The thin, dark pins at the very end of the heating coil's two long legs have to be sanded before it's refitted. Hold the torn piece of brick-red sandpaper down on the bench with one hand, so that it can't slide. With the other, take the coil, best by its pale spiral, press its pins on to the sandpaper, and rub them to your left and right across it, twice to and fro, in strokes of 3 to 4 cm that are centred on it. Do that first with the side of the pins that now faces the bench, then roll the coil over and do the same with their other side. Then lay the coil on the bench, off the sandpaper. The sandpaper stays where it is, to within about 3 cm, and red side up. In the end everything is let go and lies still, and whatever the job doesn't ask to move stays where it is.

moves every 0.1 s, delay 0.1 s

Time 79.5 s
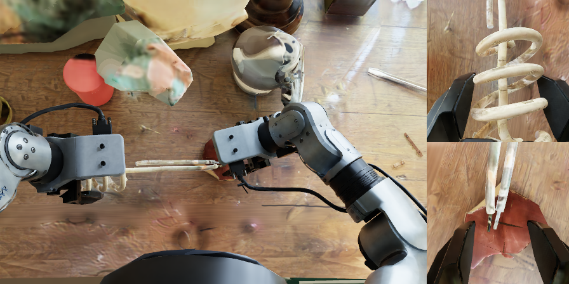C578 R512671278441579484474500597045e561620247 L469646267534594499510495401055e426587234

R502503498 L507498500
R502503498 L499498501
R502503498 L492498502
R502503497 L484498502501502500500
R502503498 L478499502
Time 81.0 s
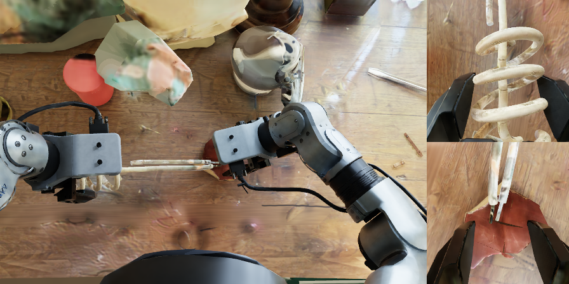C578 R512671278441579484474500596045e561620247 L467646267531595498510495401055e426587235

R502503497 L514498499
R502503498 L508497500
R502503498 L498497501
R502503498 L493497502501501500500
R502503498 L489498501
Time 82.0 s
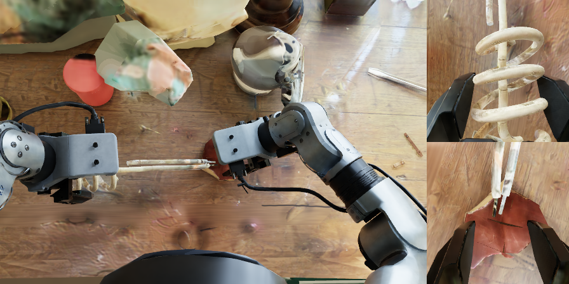C578 R512671278441579484474500597045e561620247 L463646267530595498511495401055e425587233

R502503498 L495500501
R502503498 L493500500
R502503498 L494500501
R502503498 L497500501
R502503498
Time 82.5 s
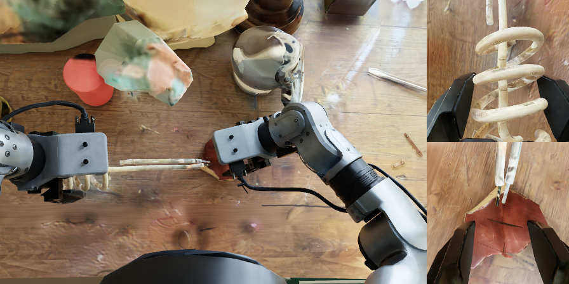C578 R512671278441579484474500597045e561620247 L461646267531595498510495401055e425586232

R502503498
R502503498
R502503498
R502503498
R502503498
R502503498
R502503498
R502503498
R502503497
R502503498
R502503498
R502503498
R502503498
R502503498 L500496499502501501490
R502503498 L500492499504502501490
R502503497 L498491501508504500490
R502503498 L498491502512506499490
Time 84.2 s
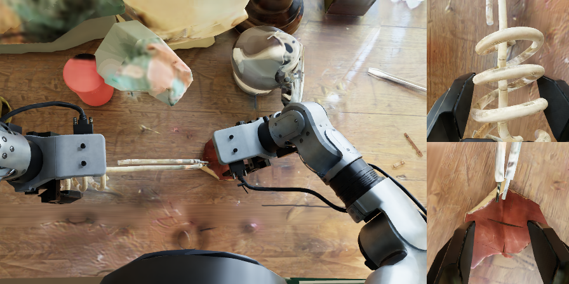C578 R512671278441579484474500597045e561620247 L460645267530595501508498400055e424586230

R502503498 L500494503510505499490
R502503498 L502497501505504499490
R502503498 L502499501
R502503498
R502503498
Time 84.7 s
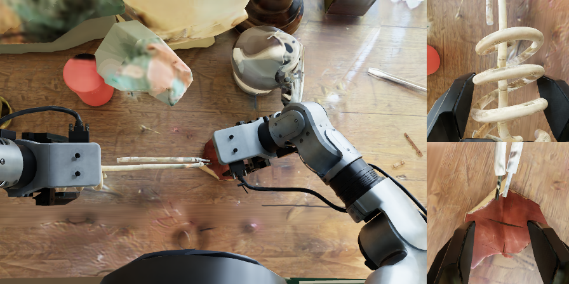C578 R512671278441579484474500597045e561620247 L460643268531595507503506400055e423585227

R502503498
R502503498
R502503498
R502503498
R502503498
R502503498
R502503498
R502503498
R502503498
R502503498
R502503498
R502503498
R502503498
R502503498
R502503498
R502503498
R502503498
R502503498
R502503498
R502503498
R502503498
R502503498
R502503498
R502503498
R502503498
R502503498
R502503498
R502503498
R502503498
R502503498
R502503498
R502503498
R502503498
R502503498
R502503498
R502503498
R502503498
R502503498 Le500500499
R502503498 L499501500501500501490e500500498
R502503498 L497501500503500501490e499500496
R502503498 L496501500504501502490e499500494
R502503498 L496501500505502501490e498501493
R502503498 L497502501505503501490e498502494
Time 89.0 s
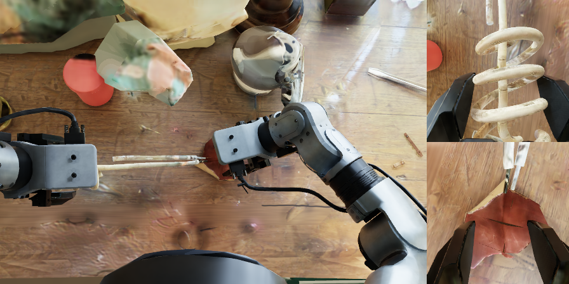C578 R512671278441579484474500596045e561620247 L458643268530595510503510401055e423585225

R502503498 L498502501505503500490e498504493
R502503498 L501503500505503499490e497506494
R502503498 L502505498504503498490e497508494
R502503498 L503508495501503498490e497509495
R502503498 L503510492499503498490e498509498
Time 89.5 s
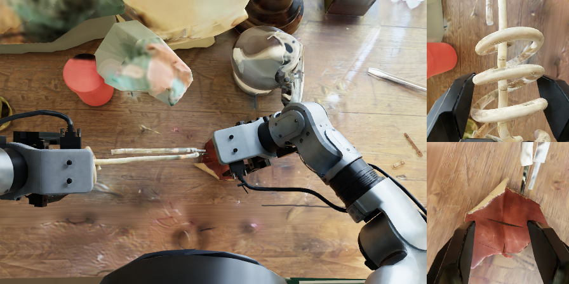C578 R512671278441579484474500596045e561620247 L458642270532593520500521402055e422586222

R502503498 L502511491497502499490e498507499
R502503498 L501509491496501500490e499504500
R502503498 L501506494497501501490
R502503498 L501504496
R502503498 L501502499
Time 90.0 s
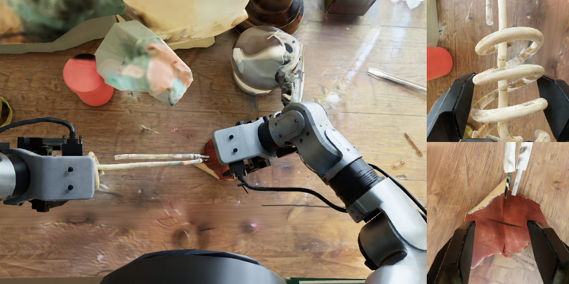C578 R512671278441579484474500596045e561620247 L458644268533593517499519402055e421588222

R502503498
R502503498
R502503498
R502503498
R502503498
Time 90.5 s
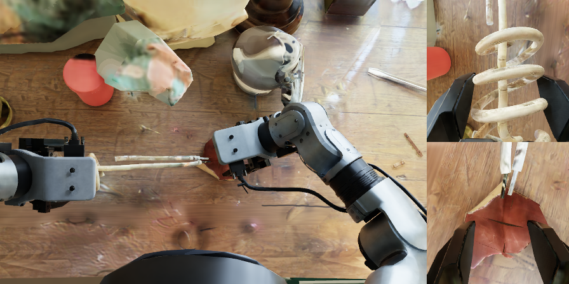C578 R512671278441579484474500596045e561620247 L459645268533593517498519402055e421589221

R502503498
R502503498
R502503498
R502503498
R502503498
R502503498 L498502501507503499490
R502503498 L497505501515507499490
R502503498 L497507502520510499490
R502503498 L499507502521511499490
R502503498 L500506502522511500490
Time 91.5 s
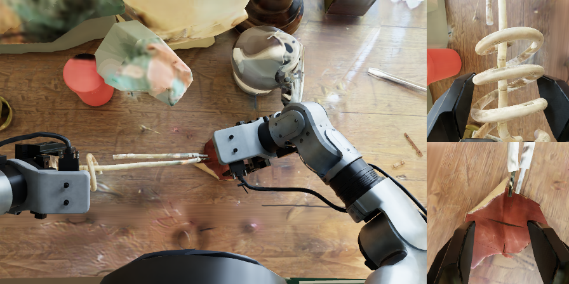C578 R512671278441579484474500596045e561620247 L457647269536587533492538408055e421592214

R502503498 L500506501522511500490
R502503498 L499506501522511501490
R502503498 L500505500521510500490
R502503498 L500505499521509501490
R502503498 L501505498521509501490
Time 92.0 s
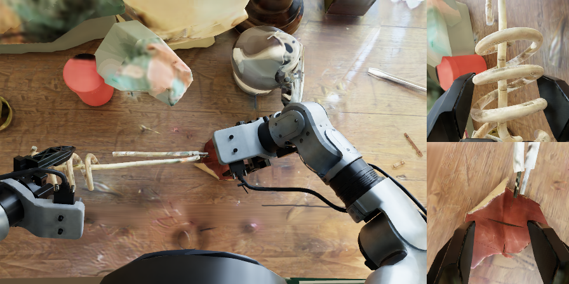C578 R512671278441579484474500596045e561620247 L456648271542573555480566428055e421596206

R502503498 L501505498521509502490
R502503498 L502505497521509502490
R502503498 L502503497521509502490
R502503498 L502503497521509501490
R502503498 L502502497520509502490
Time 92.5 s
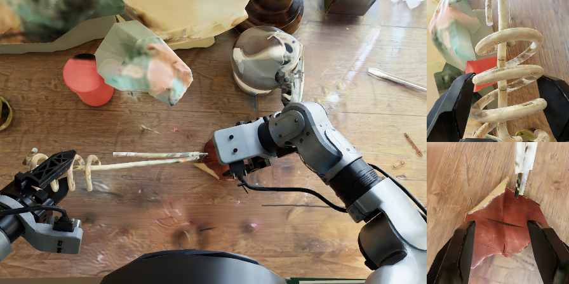C578 R512671278441579484474500596045e561620247 L456649272547553571469585457055e422601202

R502503498 L502502497520508502490
R502503498 L503502496520508503490
R502503498 L503502496520508503490
R502503498 L502501496520508503490
R502503498 L501500497520508503490
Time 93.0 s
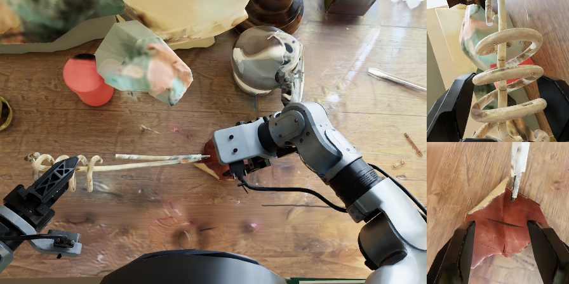C578 R512671278441579484474500596045e561620247 L457649273555531578462592490055e424607201

R502503498 L502499497520508504490
R502503498 L503498497520508505490
R502503498 L504496497520508506490
R502503498 L504494497520508507490
R502503498 L505491496520508508490
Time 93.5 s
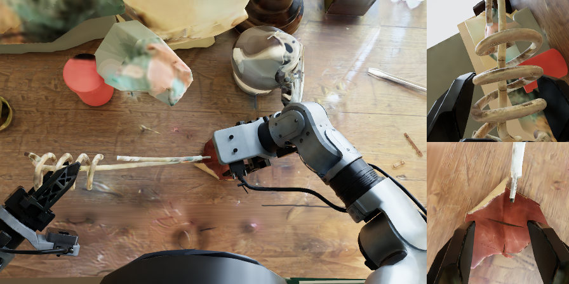C578 R512671278441579484474500596045e561620247 L458647273563511577456587523055e426613201

R502503498 L506489496520508508490
R502503498 L507488497520508509490
R502503498 L507488497519508509490
R502503498 L506490498519509509490
R502503498 L506490498519510508490
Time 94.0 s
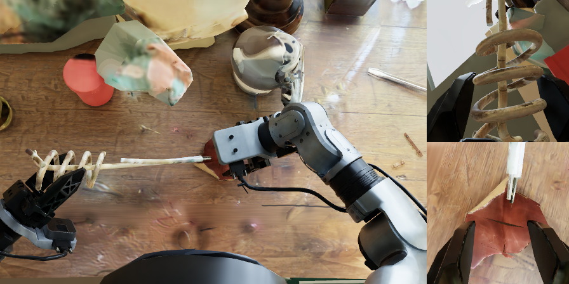C578 R512671278441579484474500596045e561620247 L460642273572499570450569552055e427617203

R502503498 L505492498519511507490
R502503498 L505494498519512507490
R502503498 L505496498519512506490
R502503498 L505498498518512506490e498504520
R502503498 L505499497518512506490e497502522
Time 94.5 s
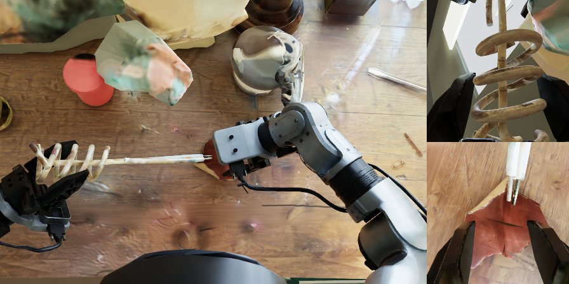C578 R512671278441579484474500596045e561620247 L462638274583488554456545578055e427621209

R502503498 L504500497518512506490
R502503498 L503500498518512504490
R502503498 L503501498517513506490
R502503498 L502502498510508504490e501503515
R502503498 L501503497504504502490e499498507
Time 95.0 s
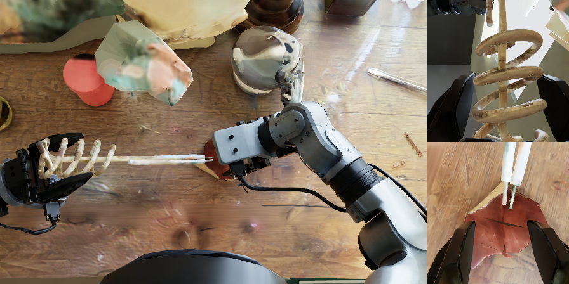C578 R512671278441579484474500596045e561620247 L464638275593484534469519593055e428624217

R502503498 L500501497
R502503498
R502503498 L500498500
R502503498
R502503498
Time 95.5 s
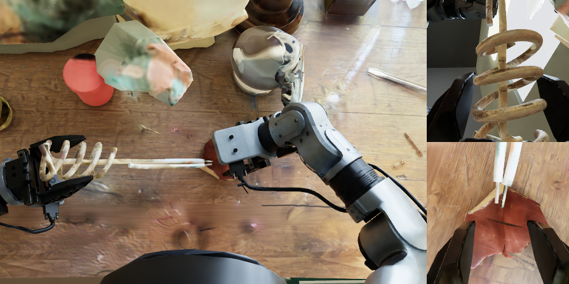C578 R512671278441579484474500596045e561620247 L464638274593484533470519594055e428623219

R502503498
R502503498
R502503498
R502503498
R502503498
R502503498
R502503498 L499503499500500501508
R502503498 L498506499
R502503498 L498506499
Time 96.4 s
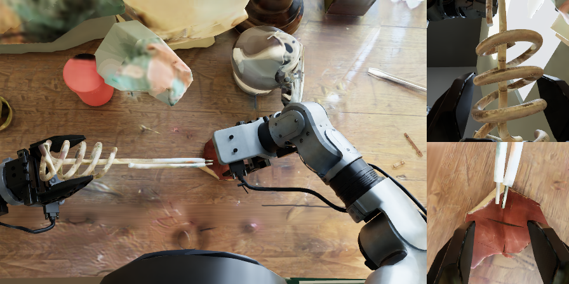C578 R512671278441579484474500596045e561620247 L464638274593483533470519594055e428623219

R502503498 L498508498500500502500
R502503498 L499509497e497495505
R502503498 L499508498e496494506
R502503498 L499506498
R502503498 L499505498
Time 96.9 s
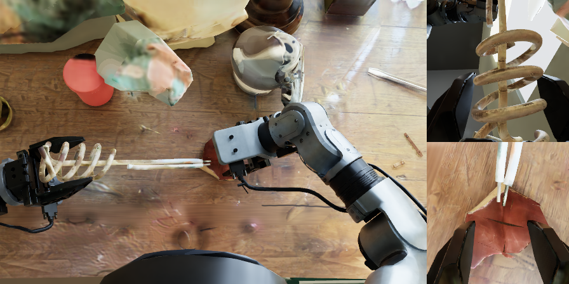C578 R512671278441579484474500596045e561620247 L464640273593484532470517594055e427622221

R502503498 L499503499
R502503498 L499503500
R502503498 L499503500
R502503498 L499502500
R502503498
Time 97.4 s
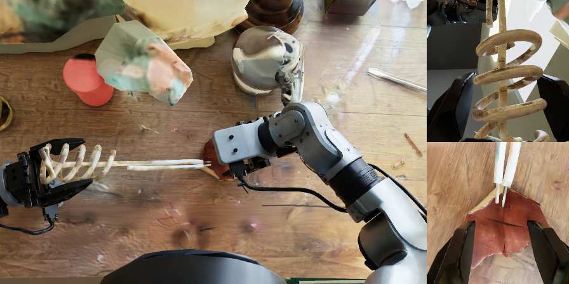C578 R512671278441579484474500596045e561620247 L463641273593485533470518594055e427622221

R502503498
R502503498
R502503498
R502503498
R502503498
R502503498
R502503498 L505501499499500501500
R502503498 L510501499
R502503498 L514501498
R502503498 L515501498500501501500
R502503498 L513500497e497494504
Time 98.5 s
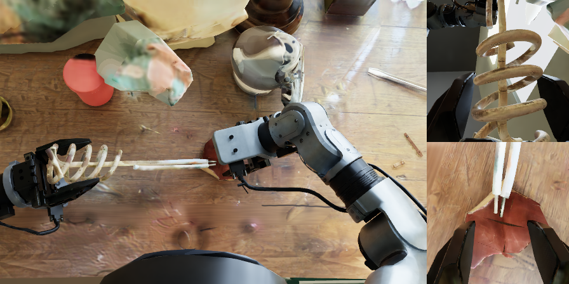C578 R512671278441579484474500596045e561620247 L467642273593487533469519593055e427622221

R502503498 L512500497e496493505
R502503498 L509501497
R502503498 L510502497
R502503498 L511502497
R501503498 L513503497498501500500
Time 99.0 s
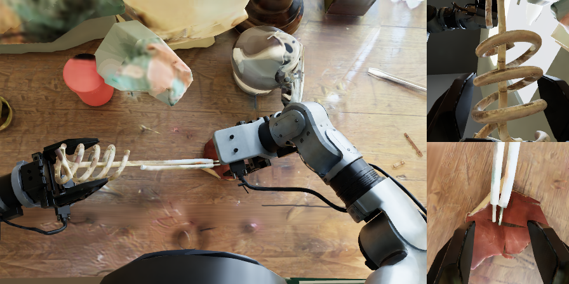C578 R512671278442580484474501597045e561620247 L469641274593487534468516593055e426620222

R501503497 L512503496e499497505
R501503497 L510504495498502500500e499497505
R500503497 L507504495497502498500
R500503497 L505504495497502498500
R500503497 L505504495497502498500
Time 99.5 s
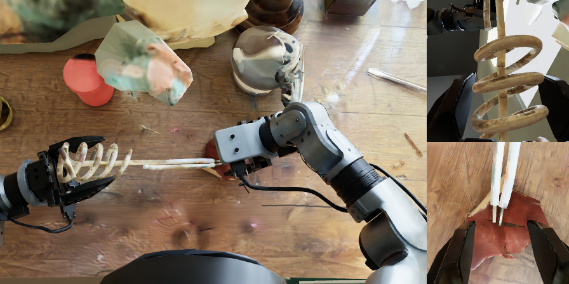C578 R512671278442580484474501597045e561620247 L471641274593488534467515593055e425618223

R500503497 L505504496497502499500
R500503497 L505503496497502499500
R500503497 L505503496497502499500
R500503497 L505503496498502499500
R500503497 L504503496
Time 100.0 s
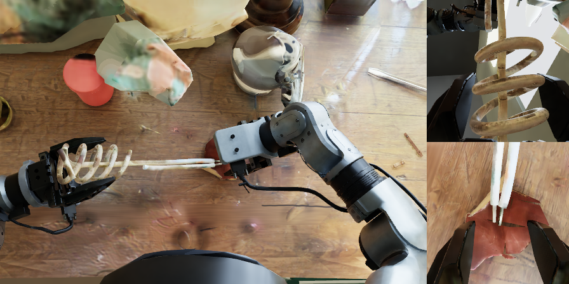C578 R512671278442580484474501597045e561620247 L471641274593488534468516593055e425618223

R500503497 L504503496
R500503497 L504502496
R500503497 L504502496
R500503497 L504502497
R499503497 L503502497
R500503497 L503502496
R500503497 L503502497
R500503497 L503502497
R500503497 L503502497
R499503497 L503502497
R499503497 L502502497
R500503497 L502501497
R500503497 L501500498
R500503497
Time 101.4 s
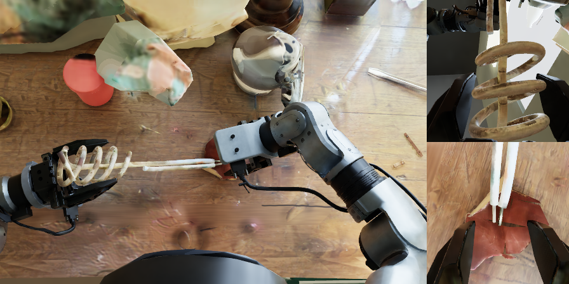C578 R512671278442580484474501597045e561620247 L472642273593488534469517593055e426619223

R500503497 L501500498
R500503497 L501500498
R499503497 L501500498
R499503497 L501500498
R500503497
R500503497
R500503497
R500503497 L501500498
R500503497 L498499499500501499490
R499503497 L495498500
R500503497 L496495500
R499503497 L498491500
R499503497 L501491501501501499490
R500503497 L503492503
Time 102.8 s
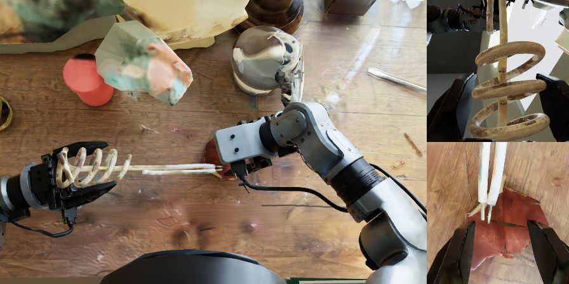C578 R512671278442580484474501597045e561620247 L472641272595488530472520594055e425618224

R500503497 L503493505503499499490
R500503497 L505494504503500499490e499497507
R499503497 L507495504503500499490e500498508
R499503497 L506497503
R498503497 L504498502
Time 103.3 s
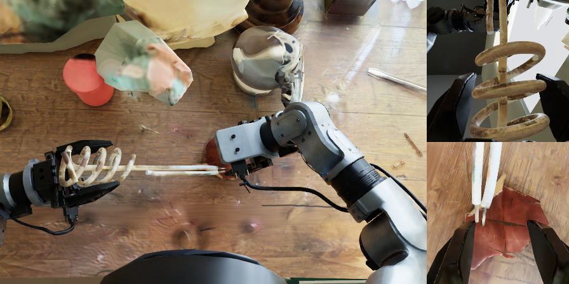C578 R513671278442580484474501597045e562620247 L473640272595488529474517595055e425617225

R498502496 L503497503
R498502496 L503497503
R497502496 L502497503
R497503496 L502497503
R497503496 L502497503
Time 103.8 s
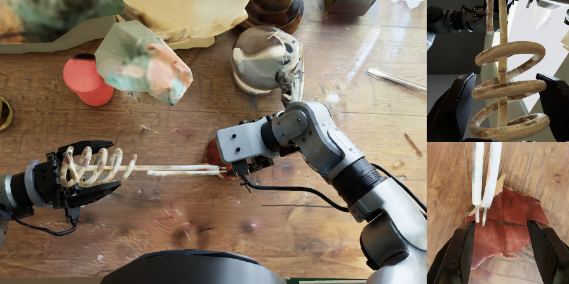C578 R513671278443580484474501597045e562620247 L474640272595488529473518595055e425617225

R497502496 L502496503
R497502496 L502496503
R497502496 L502496503
R497503496 L502497503
R497503496 L502496503
R497502496 L502496503
R497502496 L502497503
R497503496 L497498502
R497502496 L493499502501499498490
R497503496 L488499502501498498490
R497502496 L486498502
R497503496 L488496504502497499490
R497503496 L488495507502497499490
R497503496 L488494507502497499490
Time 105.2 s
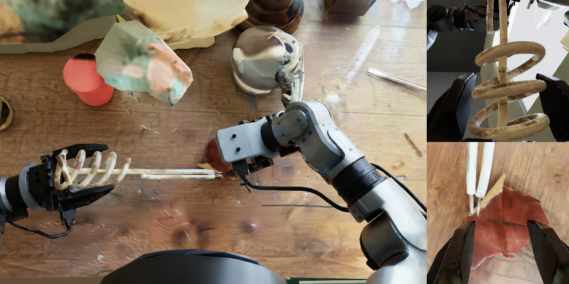C578 R513671278443580484474501597045e562620247 L471641271595487528475520595055e425618225

R497503496 L487494507502497499490
R497503496 L487492508503497499490
R497502496 L488491509503497499490
R497503496 L490491509503497499490
R497503496 L493492508503497500490
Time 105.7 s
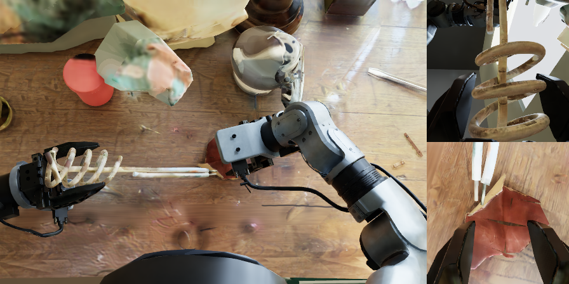C578 R513671278443580484474501597045e562620247 L468640272595485529475521594055e425618225

R497503496 L494494506503497500490
R497502496 L495494506503497501490
R497503496 L495494506503497500490
R497503496 L495494506503497500490
R497503496 L496495504503498500490
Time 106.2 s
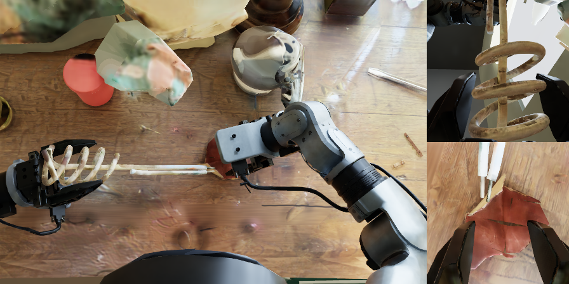C578 R513671278443580484474501597045e562620247 L467640273594485530473520594055e425617225

R497503496 L497498503
R497503496 L498499501
R497503496 L499499501
R497503496
R497503496
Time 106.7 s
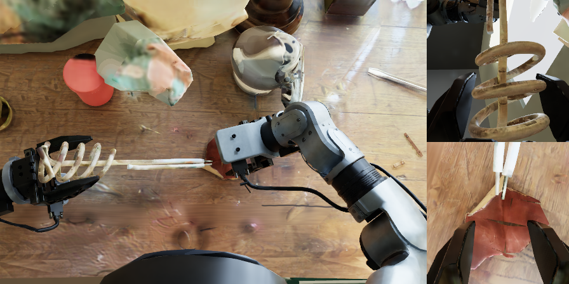C578 R513671278443580484474501597045e562620247 L466639274594485531472518594055e425618225

R497503496
R497503496 L501503499500500500508
R497503496 L501506498500500501500
R497503496 L501509498
R497503496 L501510497499501502500
R497503496 L502508497
R498503496 L502505497
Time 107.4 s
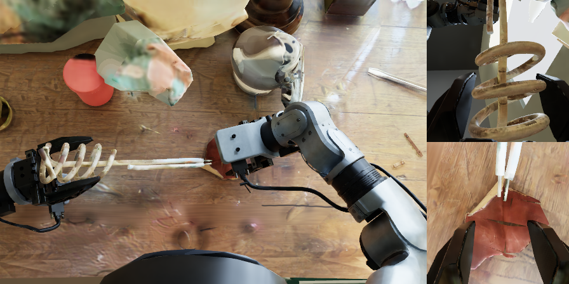C578 R513671278443580484474501597045e562620247 L466640274594485531471517594055e426618225

R497503496 L502505497
R497503496 L502504498
R498503496 L501504498
R498503496 L501504498
R497503496 L501503498
R498503496 L501502498
R498503496
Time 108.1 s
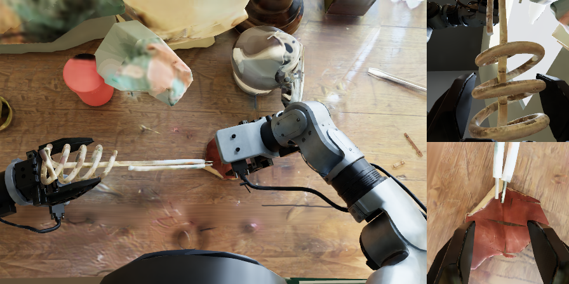C578 R513671278443580484474501597045e562620247 L466641273594486531472518594055e426619225

R497503496
R498503496
R498503496
R497502496
R498503496 L503501499500500501500
R498503496 L507501498500501502500
R497503496 L509502497
R498503496 L508501497
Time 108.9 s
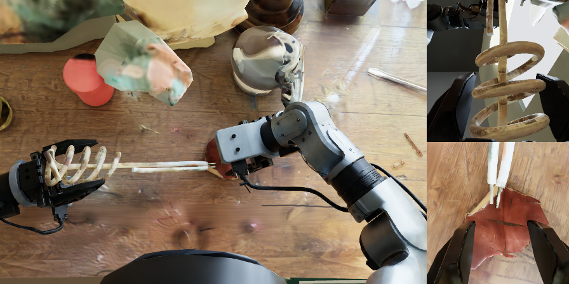C578 R513671278443580484474501597045e562620247 L468642273595487530472518594055e426619225

R498503496 L506501497
R498503496 L506500498
R498503496 L507500499
R498503496 L507500500500500501500
R498503496 L504500500
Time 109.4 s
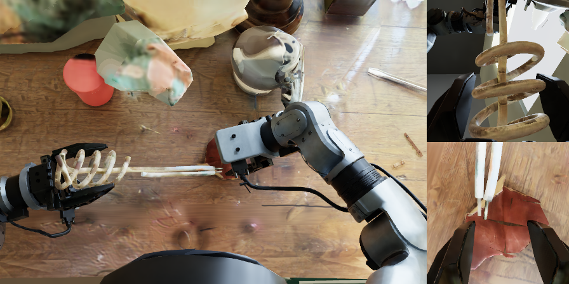C578 R513671278443580484474501597045e562620247 L471643272595488530473518595055e426618225

R498503496
R498503496
R498503496
R498503496
R498503496
R498503496
R498503496
R498503496
R498503496
R498503496
R498503496
R498503496
R498503496 L501500502
R498503496 L502501504500500501500
R498503496 L505501504
